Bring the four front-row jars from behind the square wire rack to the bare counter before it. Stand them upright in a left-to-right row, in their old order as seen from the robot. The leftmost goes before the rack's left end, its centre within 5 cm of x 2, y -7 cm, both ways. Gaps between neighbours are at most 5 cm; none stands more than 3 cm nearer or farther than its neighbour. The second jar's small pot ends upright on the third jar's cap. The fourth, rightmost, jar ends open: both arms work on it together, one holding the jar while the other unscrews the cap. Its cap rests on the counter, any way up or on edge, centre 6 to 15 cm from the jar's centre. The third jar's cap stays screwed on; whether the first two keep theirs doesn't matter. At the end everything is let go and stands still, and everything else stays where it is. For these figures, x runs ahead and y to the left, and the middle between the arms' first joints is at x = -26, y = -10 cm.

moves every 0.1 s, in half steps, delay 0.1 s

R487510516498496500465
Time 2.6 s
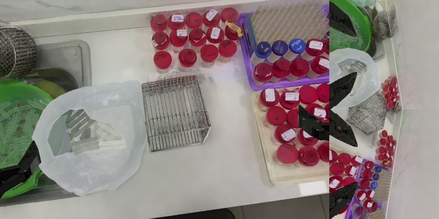C571 R583660314467559574592501540095e590650198 L419660291511557581599500487095e441650173

R477520535498490498465
R458536563496482497469
R446546579494478497483
R436550594495474495500
R433550599497472495500e535490602
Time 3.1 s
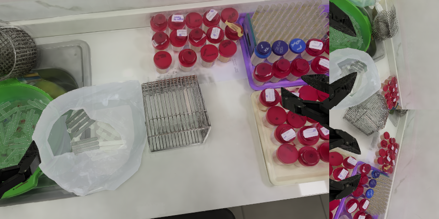C571 R574669327460562567586501551060e593651209 L419660291511557581599500487095e441650173

R432552601497472495500e530484608
R441554600495474493500
R441548594495476493500
R444540589497476495500
R460528567499482496500
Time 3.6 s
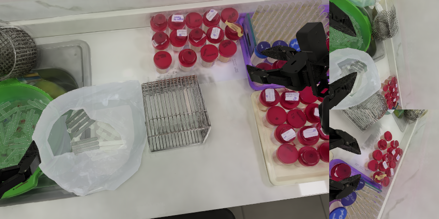C571 R558683350448567554572501569060e597647233 L419660291511557581599500487095e441650173

R475518547499490496500
R486506524
R497500510
hold
hold
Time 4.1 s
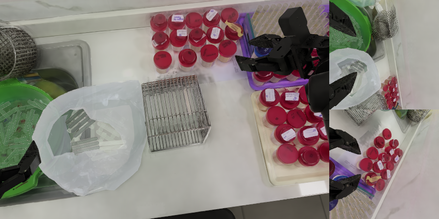C571 R553686357446568549567500574060e595644245 L419660291511557581599500487095e441650173

hold
R485518516500488500500
R471534530500476500500
R468542536500482500500
R468538536500490500500
R466532525
R469526520
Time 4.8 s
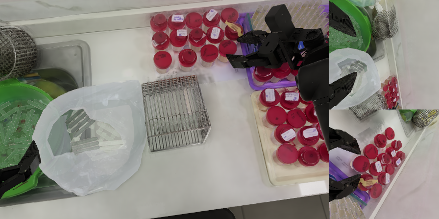C571 R547695364440568542557500582060e593641252 L419660291511557581599500487095e441650173

R482514511
R491504505
R495500503500500500480
R496500501500500500480
R496500499500500500484
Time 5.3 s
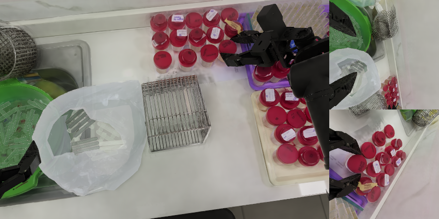C571 R544698366440568542557500582050e590640255 L419660291511557581599500487095e441650173

R498502500500500500491
R505486495500500500491
R514470490500500500491
R525452483
R537444481
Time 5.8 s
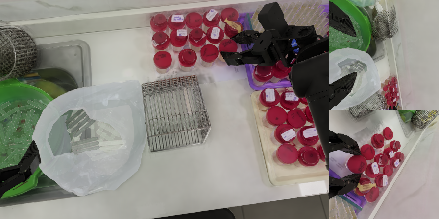C571 R545694364440568541557501582050e591640254 L419660291511557581599500487095e441650173

R531452484
R524464489
R513482494
R506494499
hold
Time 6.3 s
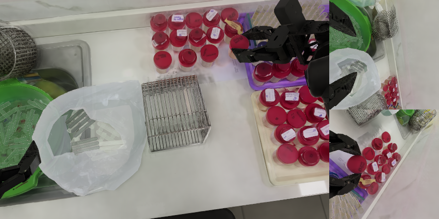C571 R550685362440568542557500582050e596640251 L419660291511557581599500487095e441650172

hold
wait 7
R502498476500496500490 L524504489500508500474
R501500452 L549508481502514500474
R501504413500492500490 L588518465500526498477
R499506385500488500490 L614524452500534498489e515456411
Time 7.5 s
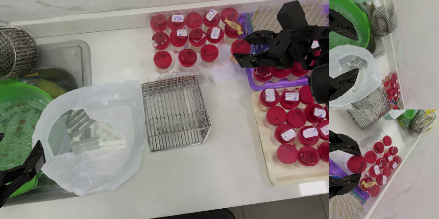C571 R550684355439568541555500583050e599641245 L425661289517556581598500479075e443648167

R502510367498488498490 L626528444500536498500e504440404
R503510361498488498490 L629532438498538500500
R501508357498486500490 L632532439498540500500
R503510357498486500490 L634530439500540498500
R503510357498488500490 L638530442501540496500e454442459
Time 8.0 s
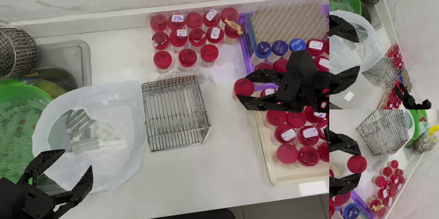C571 R549684324434567534545499589050e608644220 L457666277542554573586501449069e443636149

R501510355496488499490 L636532443499540496500e438454479
R499512354496488499490 L639540452499542496500
R499512356496488499490 L639542464501540496500
R502534381496490499490 L638546482503540492500
R502556405496494499490 L638548496505538491500
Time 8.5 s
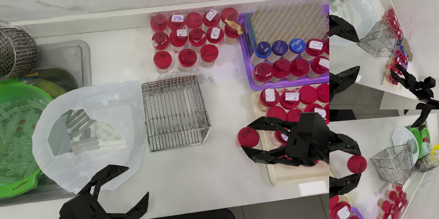C571 R549686288431567526533499594050e612637191 L494675266569551552561500420069e432633151

R504560446 L632556512505536491500
R502552474 L631556519505536491500
R499538494 L619554526505534491500
R499530496 L614550525505532491500
R498516500 L584538521505524493500
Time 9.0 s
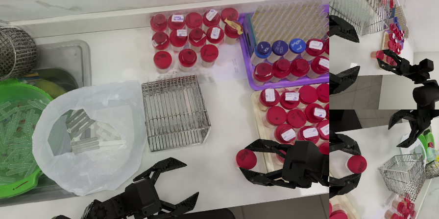C571 R550697281431568524533500594049e611634183 L525690269585543531534499406069e432646170

R498506502 L558526515503516496500
L527514508500506498500
L510502503
L502500500
hold
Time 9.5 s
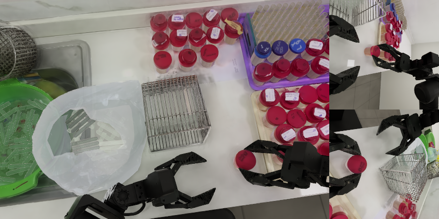C571 R549697281431568524533500594049e611634183 L532693271588541525528500404069e437651179

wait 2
L523512509503496494500
L544526519503492490500
L573546527505488482500
L591554538507484479500
L588550531502488486500e549518554
L575536527501494492500e529514561
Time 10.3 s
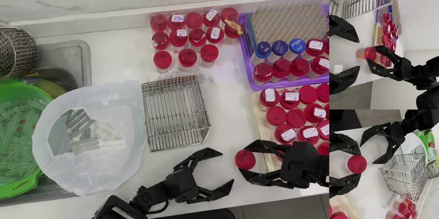C571 R549698282431568524533500594049e611634184 L547701278589528537538500408069e448654183

L555520524502500498488
L546516519500502500488
L525506512500500500463e495502536
L507502505500500500469e477500529
L498506498502502502477
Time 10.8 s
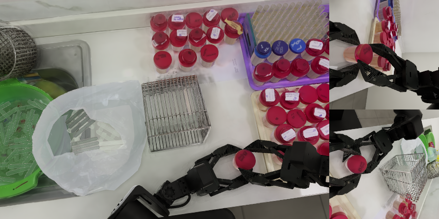C571 R549698282431568524533500594049e611634184 L558705283589525538540499408042e452657194

L500504498502502502489
R500500498500488500490 L500504498500502500489
R499500496500476500490 L498504498500500500489e477498519
R500498498500460500490 L498502500e472498522
R500498498502450500490
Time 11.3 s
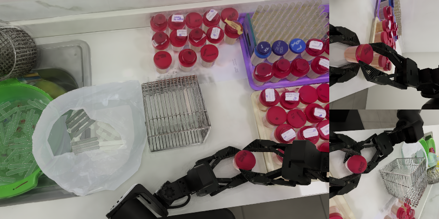C571 R549698281429568516522500597049e614634189 L558705283589525538540499408042e449656196

R502498500502442500490
R502498500500440498490
R502498502500440498490 Le481498519
R502498502500440500490 Le479498521
R502498502500440500490
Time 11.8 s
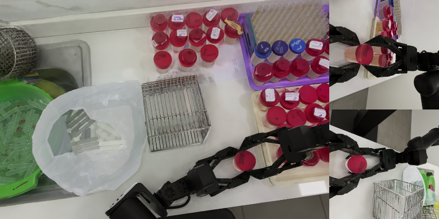C571 R550698279430568479471500596049e620634213 L558705282589525538539499408042e447656198

R501498504502440500490
R501496506502440500490
R501496506500442500490e472490609
R499496508500442500490e466486606 Le483496518
R503498505500440498490 Le483496520
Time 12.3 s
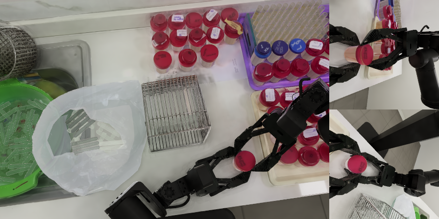C571 R551698278453568443423500563049e613634241 L558705282589525538540499408042e445656200

R501498506502440498490
R503498507502440498490
R505496507500440498490
R505492509500440498490
R505492507503442496490
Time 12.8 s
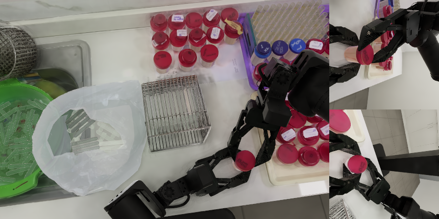C571 R552697277484567428402499521049e604624265 L558706283589525538539500408042e443656202

R505494507503446496490 Le488498514
R501494506502460498490 Le487496516
R501496506502472498490
R499486504500488500490
R498476502
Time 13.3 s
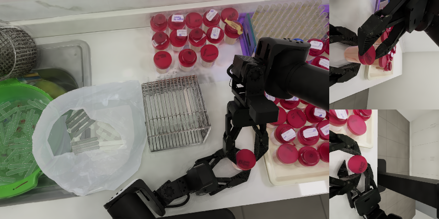C571 R553696278511568427401500485049e589615279 L558706283589525538540500408042e442655203

R498472502e510460518
R502474502e505458519
R509486505
R502494502 Le493498509
Le495498509
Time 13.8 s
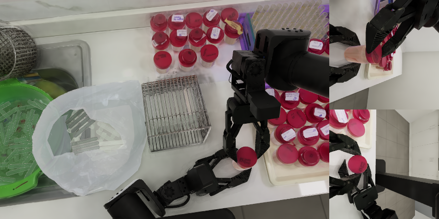C571 R552691278511568428401500485049e589609282 L558706283589525538540500408042e442655204

hold
hold
hold
R497498508502514500490 L502500500500500500527
R494498515502528500490 L500500500500500500527
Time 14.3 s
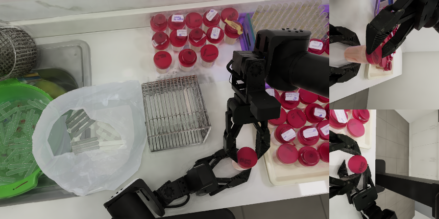C571 R552691278510568427401499486049e590608281 L558706283589525538539500408043e441655205

R492498529504548499490 L500498500500500500523
R486498536506564499490e567464486 L500498500500500500510
R489496545507570497490e582458476 L477492491
R495494546507572495490 L454486481
R490494543507574497490 L420478468
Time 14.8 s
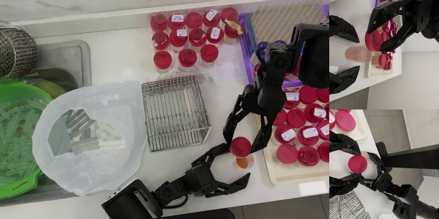C571 R547691287470571436410501543049e606601277 L554704281589525538539500408068e435653202

R487494545506574499490 L397468458498498502500
R479498545504572499490 L383454458497494508500
R475504543503572496490 L382442462494490511500
R459526542500570498490e538506459 L384430466494488513500
R447544543500568500490e518526472 L384428466494488515500
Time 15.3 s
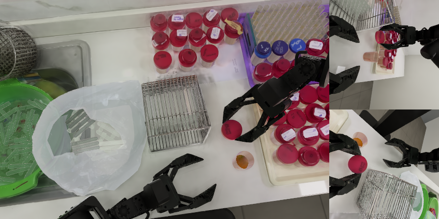C571 R541693300442575468450499587049e621595267 L528695273585532542545499410068e413641192

R461564516498546502490 L384428466494488515500e404392455
R485572494496522501490 L384430466494488513500e408374466
R497562491496508499490 L384436466492486513500
R497544491 L382440466492484515500
R499522496500500500517 L388452467492482513500
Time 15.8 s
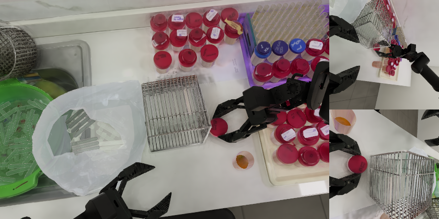C571 R535707304435574485478500597049e621601265 L494676267572546552559500419068e389606189

R498510498500500500517 L394468466490482513500
R500504498500500500513 L420488470490486511500
R500504498500500500506 L443498475493492507500
R500502498 L474500486496494501500
R500502498 L489502494
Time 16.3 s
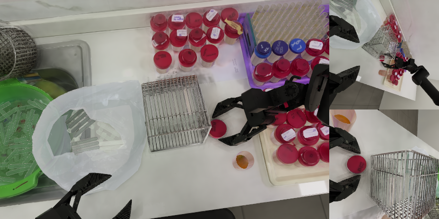C571 R535708304434574486478500598064e621602265 L477670262563552558568500427068e382574205

hold
hold
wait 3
R518480503
R533460507
R547436539501514496500
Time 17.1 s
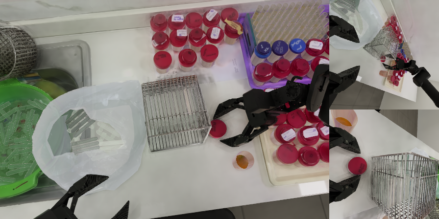C571 R538705303435574484477501597065e622600264 L476671262562553558569500427068e382573205

R549422564503526494500
R523432590505544493495
R497454605503558490495
R479462602499558490495
R475462601499556490500e476504527
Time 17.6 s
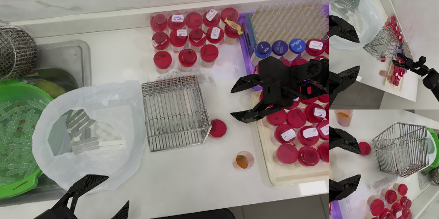C571 R544695322440580508514501599061e627594261 L476671262562553558569500427068e382573205

R471460603499556490500e466512535
R467464596497556493500
R472472591495554493500
R477472590495550493500
R478474569497536495500
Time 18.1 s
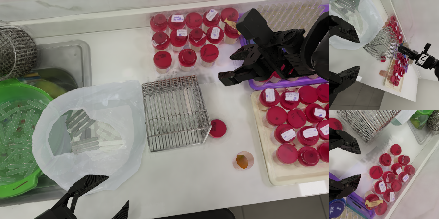C571 R540688346459585532562500579060e617595271 L476671262562553558569500427068e382573205

R480478550498524498500
R490488525498512500500
R493492509e491510503
R498496502e498508498
hold
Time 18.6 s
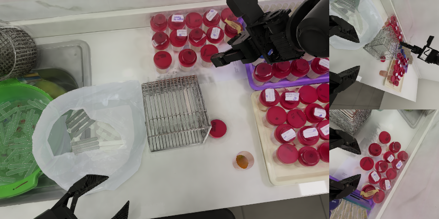C571 R538684355466586537573500568060e609597276 L476671262562553558569500427068e382573205

hold
hold
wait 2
R489522508
R479544517
R475558519
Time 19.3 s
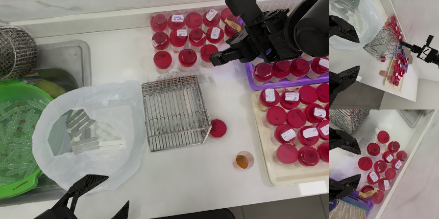C571 R536686357465586537573500568060e608598277 L476671262562553558569500427068e382573205

R477560517
R482550515
R484542510
R493524505
R498512500
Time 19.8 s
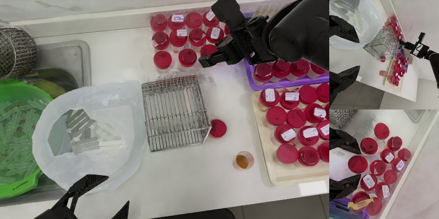C571 R531698361465586537573501568060e599603280 L476671262562553558569500427068e382573205

R502504500500500498480
R502504500500500498480
R502504500500500500484
R504504501500500500492
R507486495500500498492
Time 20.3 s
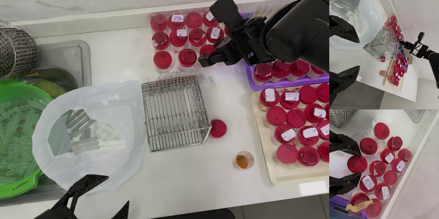C571 R531698361465586537573500568049e599603280 L476671262562553558569500427068e382573205

R512468490500500498492
R514444486e536486487
R515424492e541482486
R511434494
R509454493
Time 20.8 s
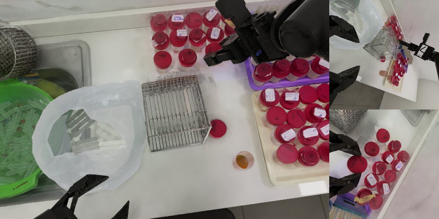C571 R534689357467587536573500568049e604601278 L476671262562553558569500427068e382573205

R504472501
R501484504
R499492504
R499492504
R497492504
R497492504
R498494502
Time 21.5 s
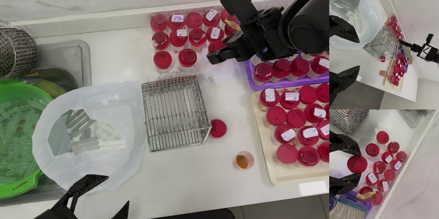C571 R535685357466587536573500568049e607599277 L476671262562553558569500427068e382573205

R500496502
hold
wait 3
R504496474500496500490
R508494449500490500490
R516492409500484500490
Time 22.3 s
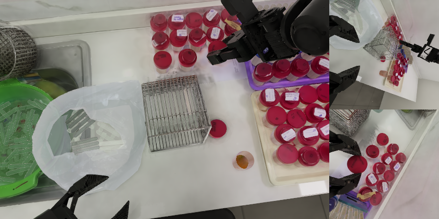C571 R535683353465586536571500571048e611598274 L476671262562553558569500427068e382573205

R524494380498480500490
R527494362498482500490
R527494358498484500490e574496422
R524498352498484500490e569496419
R524498354498486500490
